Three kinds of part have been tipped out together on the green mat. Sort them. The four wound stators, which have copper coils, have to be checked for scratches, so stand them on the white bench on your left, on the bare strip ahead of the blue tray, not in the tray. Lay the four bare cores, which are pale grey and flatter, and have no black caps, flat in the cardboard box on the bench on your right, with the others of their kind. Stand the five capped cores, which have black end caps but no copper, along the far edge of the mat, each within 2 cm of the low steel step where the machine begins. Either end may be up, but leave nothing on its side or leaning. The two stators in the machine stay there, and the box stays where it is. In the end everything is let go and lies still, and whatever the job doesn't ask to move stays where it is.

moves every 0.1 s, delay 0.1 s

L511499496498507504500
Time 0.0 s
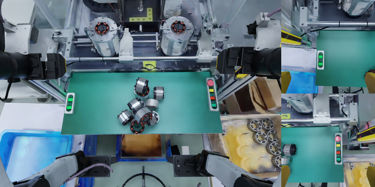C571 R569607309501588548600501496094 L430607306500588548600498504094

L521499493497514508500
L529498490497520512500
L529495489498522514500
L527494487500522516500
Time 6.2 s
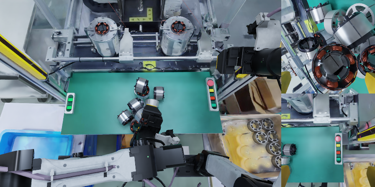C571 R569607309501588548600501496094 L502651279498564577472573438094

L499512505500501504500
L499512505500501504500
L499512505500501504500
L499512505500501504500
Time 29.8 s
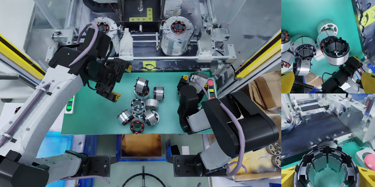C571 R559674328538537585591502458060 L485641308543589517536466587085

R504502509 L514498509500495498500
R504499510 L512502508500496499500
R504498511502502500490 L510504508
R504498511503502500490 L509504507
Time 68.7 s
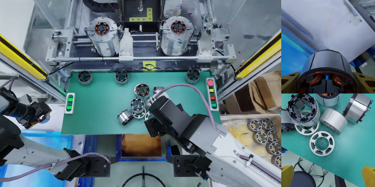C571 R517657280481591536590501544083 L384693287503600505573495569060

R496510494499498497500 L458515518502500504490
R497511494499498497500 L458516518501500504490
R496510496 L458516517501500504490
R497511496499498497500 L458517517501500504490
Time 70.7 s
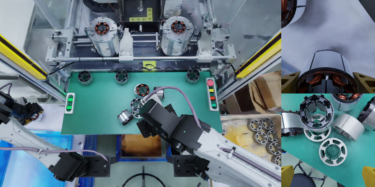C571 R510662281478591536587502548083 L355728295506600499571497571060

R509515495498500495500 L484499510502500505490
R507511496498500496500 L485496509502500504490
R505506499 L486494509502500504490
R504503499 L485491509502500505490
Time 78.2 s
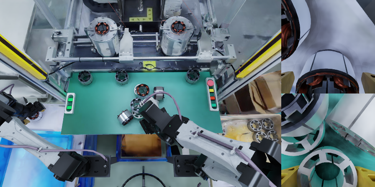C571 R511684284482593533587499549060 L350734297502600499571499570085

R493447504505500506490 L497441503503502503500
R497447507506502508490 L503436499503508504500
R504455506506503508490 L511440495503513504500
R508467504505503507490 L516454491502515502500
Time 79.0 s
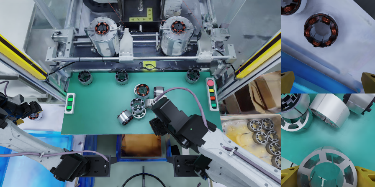C571 R521669281483593532590501544060 L358712291502600499582499557085

R525490496500502502490 L527461487502522502500
R523494495500502501490 L526466489502521501500
R525496495500501501490 L527467491502522501500
R528496495499501501490 L531467491502524501500
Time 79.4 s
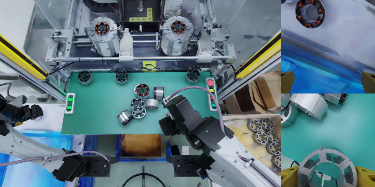C571 R530667280485593532592502539060 L365702286501600499591500541085

R523496495 L528472494502521501500
R522496497501500501490 L530471495503523501500
R525497498501500502490 L534471494503524501500
R521498498 L531475495502520500500
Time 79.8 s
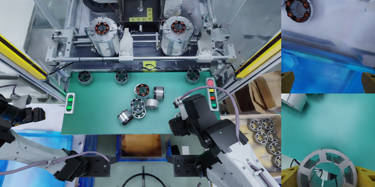C571 R541667279487594531595503531060 L375694283500600500598500519085

R522498500501499501490 L531474498503522501500
R526498500501499502490 L535475498503523500500
R533499500502501501490 L543473496502526500500
R533499500503499501490 L542473499503527500500
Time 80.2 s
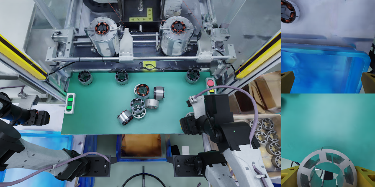C571 R551667280489595531597503524060 L382687282499600500600501502085

R531500499503498501490 L543474500503528500500
R531501498502497501490 L544477500503528500500
R530502497502497501490 L545478502503528499500
R530502497503497501490 L545479503503527499500
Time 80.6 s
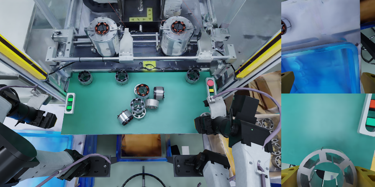C571 R565668279493595532599503515060 L394679282498600501597502475085

R530501498504498500490 L545481504503527499500
R531501500505498499490 L546483504503527499500
R532502500505498499490 L546484504503527498500
R532503499505499499490 L546485504502527498500
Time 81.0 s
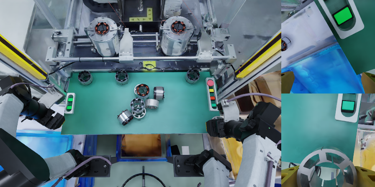C571 R578673275493595529600505508060 L409672285498600502584503446085

R533503499506499498490 L546486505502527498500
R533503500506500498490 L546487506502526498500
R533504499506500498490 L544487507502526498500
R533504499506500498490 L543486509502526498500
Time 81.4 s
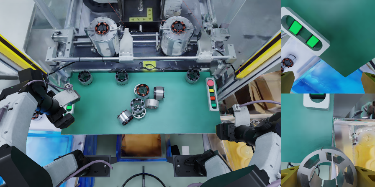C571 R587677272494595530600505503060 L421668287499600502568502426085

R534505500506500497490 L542484512503525498500
R536505500506501496490 L541482516504525498500
R535506500506501497490 L541482516504525498500
R535507499505502497490 L541484514503525497500
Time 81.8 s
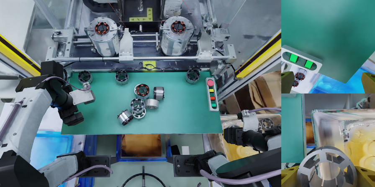C571 R597683269496595531600505498060 L434665291499600502545502411085

R535508499505502497490 L541486513501526497500
R534509498505502497490 L542488513500526497500
R534510498505502497490 L542488513500526498500
R533510498505502497490 L541488513500526498500
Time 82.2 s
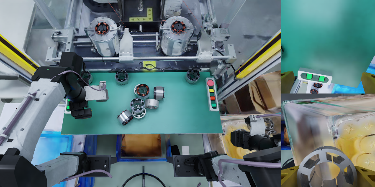C571 R608690266499595532600504492060 L448660297500600502516502401085

R533511498505502497490 L540488512500526498500
R533511497505502497490 L540488512500526498500
R533512497505502497490 L540488511500526498500
R533513497505502497490 L540488511500527498500
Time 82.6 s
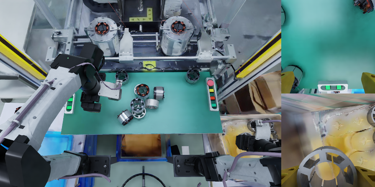C571 R615697263501595532599503488060 L459657302500600502492502400085

R533513497505503497490 L539489510500527498500
R532514497505503497490 L539489509500527498500
R531514497504503497490 L539489507499527499500
R531515497504503497490 L539489507499528499500
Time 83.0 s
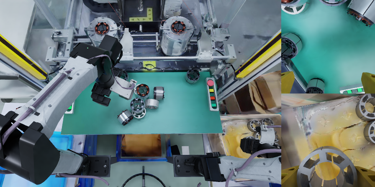C571 R625705259504594533599502483060 L473654307500600501463501407085

R531515497504503498490 L539489506500528499500
R531515496504503498490 L538489506500528499500
R531515496504502497490 L538489505500528499500
R530515497505502497490 L537490505500527499500
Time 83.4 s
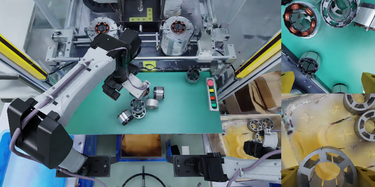C571 R633713256505594533598502479060 L485651311500600501440501420085

R522508500505501497490 L526494501500520499500
R519508501504501498490 L523495500500518500500
R518507502504501498490 L521494499499517500500
R520509501504501497490 L523494501500517500500
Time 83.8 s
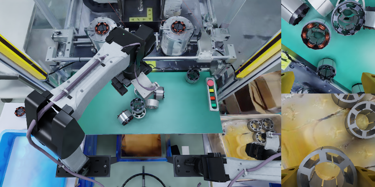C571 R637719255506594533597501478060 L494649313500600501426501433085

R516504502504501497490 L517496499500514500500
R512504503504501498490 L511501498500510500500
R510503505504500498490 L507505497499508500500
R510504505504500498490 L506507498499506500500
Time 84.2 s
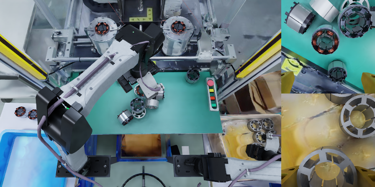C571 R639722254507594533597501477060 L498650313500600501419500441085

R508504505504500498490 L506508497499506500500
R509503505504500498490 L506508497500505500500
R509503505504500498490 L506508496499505500500
R509503505504500498490 L504510495499505501500
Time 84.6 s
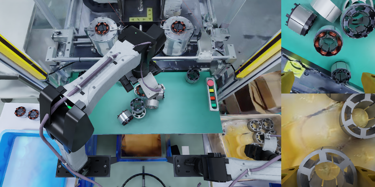C571 R639725254507594533597501477060 L499651314500600502418501443085

R509500504504500498490 L502510494498504501500
R508497505504500499490 L501508493498504501500
R509495505504500498490 L500507492498503501500
R509495505504500498490 L500506493498503501500
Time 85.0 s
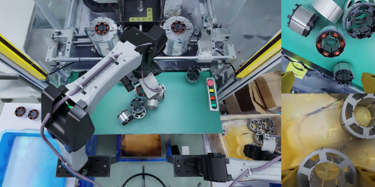C571 R640727254508594533597501476060 L500652315501600503417502445085

R508495505504500498490 L500506492498503501500
R507495505504500498490 L500505493498503501500
R506496504504500499490 L500504494
R504497503 L500501497
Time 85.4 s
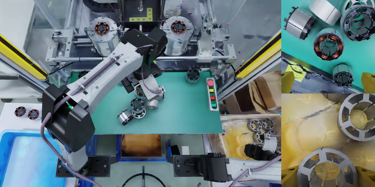C571 R641726255508593535597500476060 L500653313499600501416500446085

R503498501 L500500498
hold
hold
L501498499
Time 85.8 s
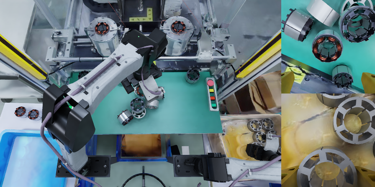C571 R642725255509592537597500476060 L500654313499600501415500447085

L501498500
hold
L501498500
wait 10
R500504500
R500508500
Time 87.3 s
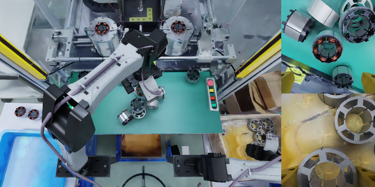C571 R642726255509592537597500476060 L500654313499600501415500447085

R500510500
R501510500499500499490
R503509500
R503508500
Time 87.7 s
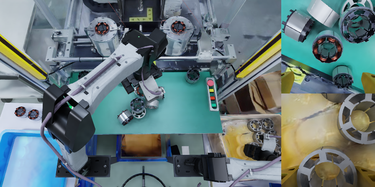C571 R641729255508593537597501476060 L500654313499600501415500447085

R502507500
R501507500
R502507500
R503507500
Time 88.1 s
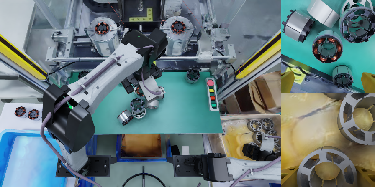C571 R641731255508593537597501476060 L500654313499600501415500447085

R502505500
R501505500
R500505499
R500505499
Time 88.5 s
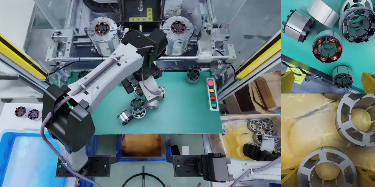C571 R642731255509592538597501476060 L500654313500600501415500447085

R500505499
R499505499
R499505499
R499505499
R499505499
R499505499
R499505499 L500500499499491500500
R499505499 L500500498498483499500
R499505499 L501500497498476498500
R499505499 L500501496497473498500
R499505499 L500501496497471498500
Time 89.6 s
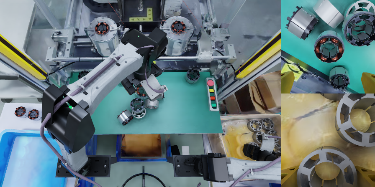C571 R642731255509592538597501476060 L501653313501600501426501433085

R499505499 L499502495497470498500
R499505499 L498503495497469498500
R499505499 L497504494496469499500
R499505499 L497507494495469499500
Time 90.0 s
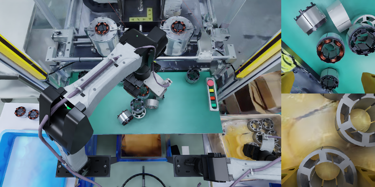C571 R642731255509592538597501476060 L501651312504600501444503417085

R499505499 L496509494495469499500
R499505499 L496509494495469499500
R499505499 L495508494495469499500
R499505499 L495508494496469498500
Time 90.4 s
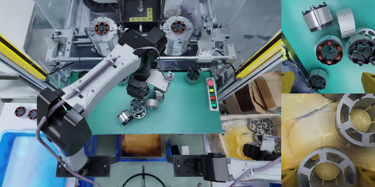C571 R642731255509592538597501476060 L502651311507600501469503405085

R499505499 L495508495496469498500
R499505499 L494508495496469499500
R499505499 L495508495496469499500
R499505499 L494509495496469499500
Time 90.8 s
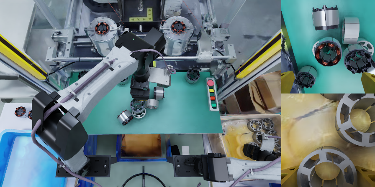C571 R642731255509592538597501476060 L502651311510599502497503400085

R499505499 L494509496496469498500
R499505499 L494509496496469498500
R499505499 L494509496496469499500
R499505499 L494509496496469499500
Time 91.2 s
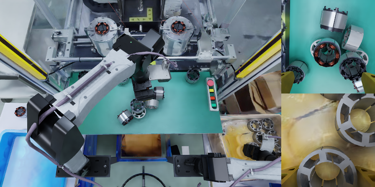C571 R642731255509592538597501476060 L502651310513599505525502403085

R499505499 L494509496497469499500
R499505499 L494509496497469499500
R499505499 L493509496498470500500
R499505499 L493510497498470501500
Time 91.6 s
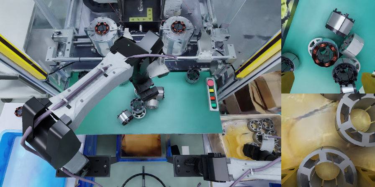C571 R642731255509592538597500476060 L502651310516598508551499414085

R499505499 L492511497498470501500
R499505499 L492511498499469501500
R499505499 L491510499500469502500
R499505499 L490509500500469502500
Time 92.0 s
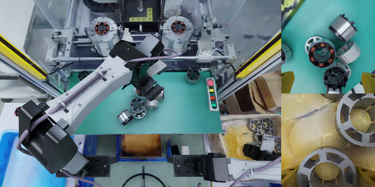C571 R642731255509592538597500476060 L503651309517598512575495434085

R499505499 L489510500500469502500
R499505499 L489511501500469503500
R499505499 L489511500500469503500
R499505499 L490510501501477504500
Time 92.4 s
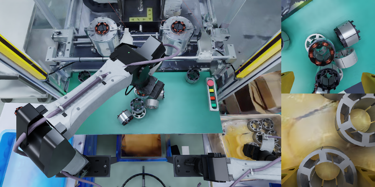C571 R642731255509592538597500476060 L502651309515598516588494454085

R499505499 L489510501500485504500
R499505499 L489510501501491504500
R499505499 L490510501500495504500
R499505499 L490510500500496505500
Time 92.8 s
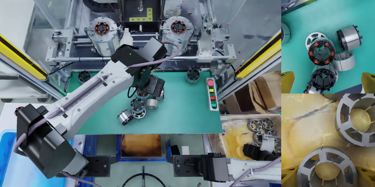C571 R642731255509592538597500476060 L502651309513597518594493466085

R499505499 L490510500500497505500
R499505499 L491509500500498505500
R499505499 L494506501500499503500
R499505499 L497503501
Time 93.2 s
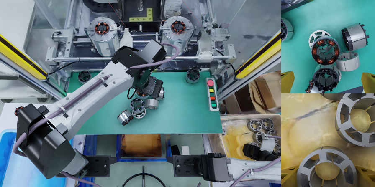C571 R642731255509592538597500476060 L500652309509598519595497469085

R499505499 L499502501
R499505499 L499502501
R499505499
R499505499
R499505499
R499505499
R499505499
R499505499
R499505499
R499505499
R499505499
R499505499
R499505499
R499505499
R499505499
R499505499
R499505499 L501510500500500500487
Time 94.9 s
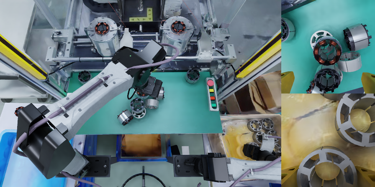C571 R642731255509592538597500476060 L500653309509598519595497469085

R499505499 L501516501500500500487
R499505499 L499515500499500500493
R499505499 L499514500
R499505499 L500512501
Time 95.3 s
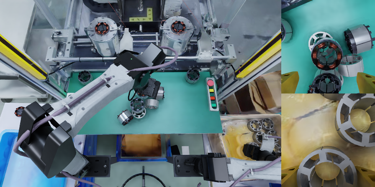C571 R642731255509592538597500476060 L500657309509598520595497469073

R499505499 L500512501
R499505499 L499511500
R499505499 L499509501
R499505499 L499509501
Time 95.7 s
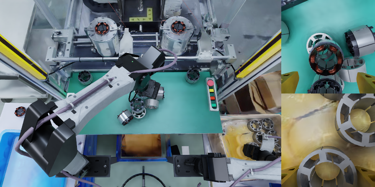C571 R642731255509592538597500476060 L500660310509598520595497469073

R499505499 L499509501
R499505499 L499509501
R499505499 L499506501
R499505499 L499503501
